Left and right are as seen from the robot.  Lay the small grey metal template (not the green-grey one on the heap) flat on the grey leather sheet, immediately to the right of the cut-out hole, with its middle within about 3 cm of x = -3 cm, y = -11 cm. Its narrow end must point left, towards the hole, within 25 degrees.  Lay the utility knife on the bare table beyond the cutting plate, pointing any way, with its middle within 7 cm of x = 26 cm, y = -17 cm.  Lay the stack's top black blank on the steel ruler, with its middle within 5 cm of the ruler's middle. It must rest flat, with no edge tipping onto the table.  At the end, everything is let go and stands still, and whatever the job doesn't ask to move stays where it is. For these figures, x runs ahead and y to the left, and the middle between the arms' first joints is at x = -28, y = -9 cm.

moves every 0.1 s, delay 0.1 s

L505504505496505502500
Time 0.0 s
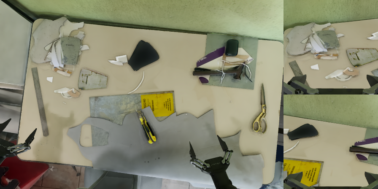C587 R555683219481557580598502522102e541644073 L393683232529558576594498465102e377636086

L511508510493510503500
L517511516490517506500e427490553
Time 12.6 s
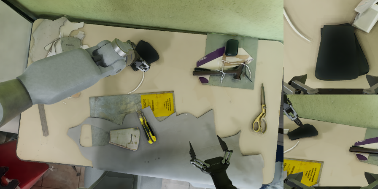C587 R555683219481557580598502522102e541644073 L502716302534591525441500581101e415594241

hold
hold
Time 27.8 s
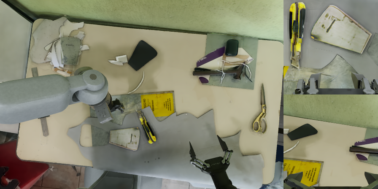C587 R555683219481557580598502522102e541644073 L476712235515593466409500459054e392593238

L547504499493497497500e539511507
L540503499494498497500e537506505
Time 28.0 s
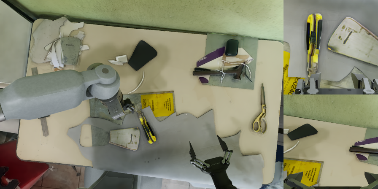C587 R555683219481557580598502522102e541644073 L487712233519590460410500457054e400597239

L528503502496498498500
L520503502497498499500
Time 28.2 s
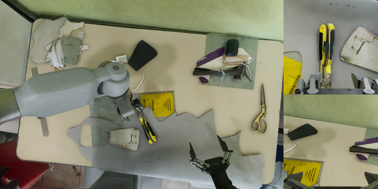C587 R555683219481557580598502522102e541644073 L495712233521588457410500456054e406598240

L511502501
L505501501
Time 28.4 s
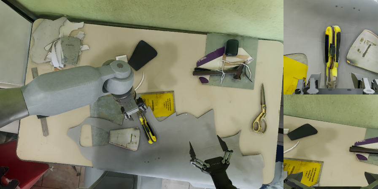C587 R555683219481557580598502522102e541644073 L498713233522587455411500455054e409600240

Le502496500
Le502496500
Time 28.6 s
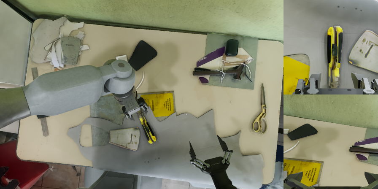C587 R555683219481557580598502522102e541644073 L499713233522587455411500455054e410600240

hold
hold
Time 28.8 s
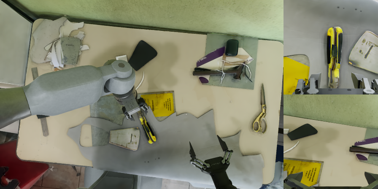C587 R555683219481557580598502522102e541644073 L499713233522587455411500455054e410599240

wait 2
L504503492
L508506484500501500500
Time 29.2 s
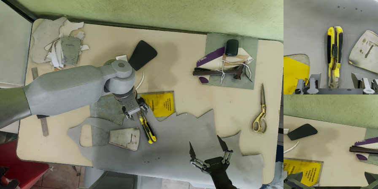C587 R555683219481557580598502522102e541644073 L499713233523587455411500454054e411599240

L513511471500503500500
L515514464
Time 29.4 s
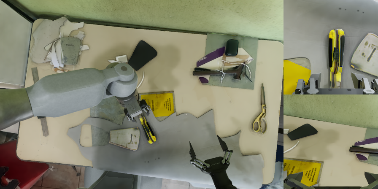C587 R555683219481557580598502522102e541644073 L501715230522587456411500455054e412600240

L512518467e518505499
L508521475499502500500e518506499
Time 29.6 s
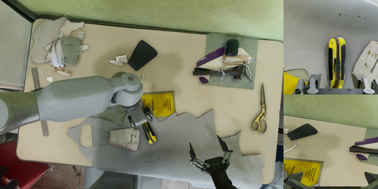C587 R555683219481557580598502522102e541644073 L505718223522587456410501456054e415601240

L502521488
L501519496
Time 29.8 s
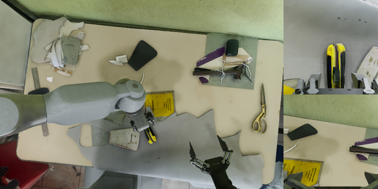C587 R555683219481557580598502522102e541644073 L506722219522587455410500457054e418603240

L499515501
L500511500
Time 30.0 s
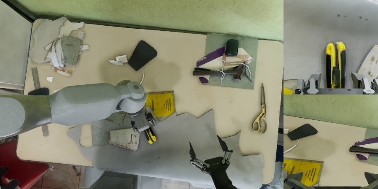C587 R555683219481557580598502522102e541644073 L506725218521587455409500458054e420605240

L500506500
L500503500
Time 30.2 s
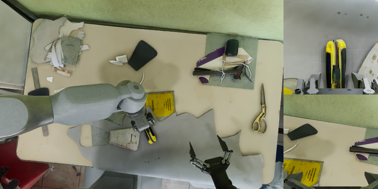C587 R555683219481557580598502522102e541644073 L506727218521587455410500457054e420606240

Le504497500
Le503496500
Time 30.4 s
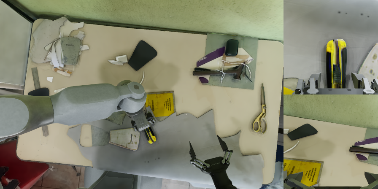C587 R555683219481557580598502522102e541644073 L506728218521586455410500457054e420606240

hold
hold
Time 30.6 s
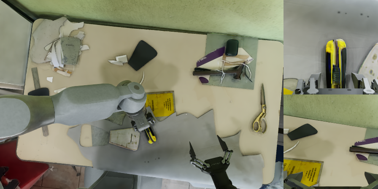C587 R555683219481557580598502522102e541644073 L506728218521587455409500458054e421605240

hold
L500500500500500500468
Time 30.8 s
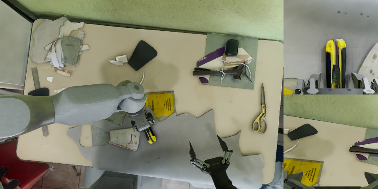C587 R555683219481557580598502522102e541644073 L506728218521587455409500458054e421605240

L500500500500500500468
L500499500500500500478
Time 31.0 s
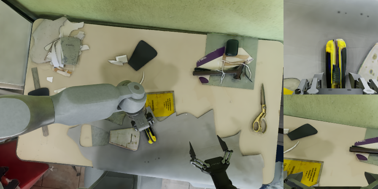C587 R555683219481557580598502522102e541644073 L506728218521587455409500458039e421605240

L500500500500500500488
L500500499500500500488
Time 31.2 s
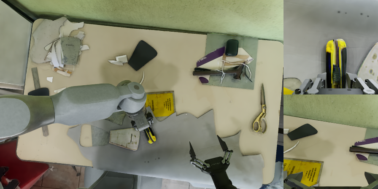C587 R555683219481557580598502522102e541644073 L506728218521587455410500457034e421605240

L500500499500500500488
L500497499
L500494500
L500487502
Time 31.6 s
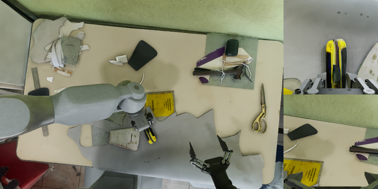C587 R555683219481557580598502522102e541644073 L506727218521587455409500458034e421605240

L500481503
L502476505
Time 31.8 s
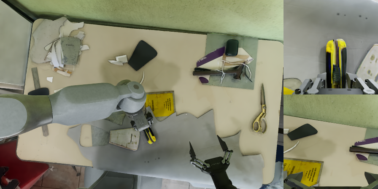C587 R555683219481557580598502522102e541644073 L506724219521587455409500457034e420603240

L502476507
L502486505
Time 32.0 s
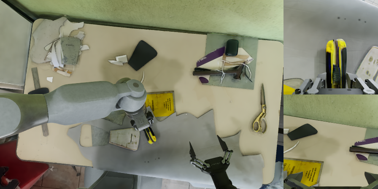C587 R555683219481557580598502522102e541644073 L506720220521587455409500458034e419600240

L501495502
hold
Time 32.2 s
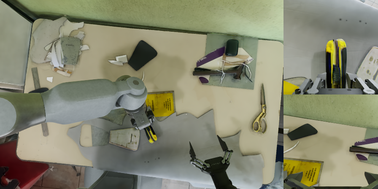C587 R555683219481557580598502522102e541644073 L507717221521587455409500457034e419598240

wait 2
L501498505500494500490
L502496512500488500490
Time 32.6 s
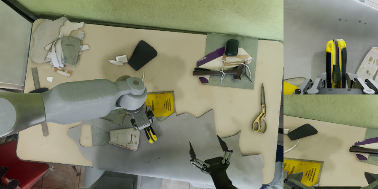C587 R555683219481557580598502522102e541644073 L507717221522587455410500456034e418598240

L503494519500481500490
L505493523500476500490
